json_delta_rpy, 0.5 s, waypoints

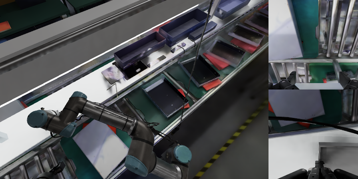R 650 219 403, 43 -7 -90, 14 99 -1, 3. L 378 356 430, 49 -1 -87, 1 100 0, 88. Camera 99 38 1269, 41 -32 -86, -61 -79 0

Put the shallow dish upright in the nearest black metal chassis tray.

{"right": {"position": {"x": -85.8, "y": -141.7, "z": 8.6}, "rotation": {"roll": 0.1, "pitch": -0.4, "yaw": -15.0}, "grip": 0.00}}
